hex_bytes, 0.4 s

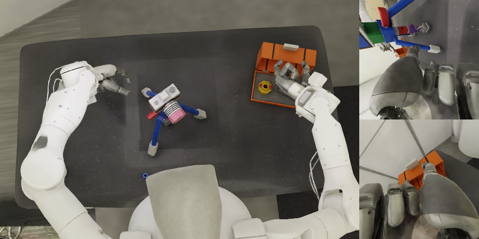R 384 1357 543, 21 18 96, 96 -22 -17, 62, tips -55 -62 199, -52 -133 198, -23 -77 97, -4 -81 91, 15 -88 82. L -180 1392 459, 62 70 -35, -19 57 80, 59, tips -50 65 200, -50 135 199, -21 75 100, -1 76 94, 18 83 84. Camera 1538, 0 97 24, 100 0 0

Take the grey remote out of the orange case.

8208777757BB97D49C52D8008008008008008008008008008008008008008008008008008008008008006A1800800800800800800800800800800800800800800800
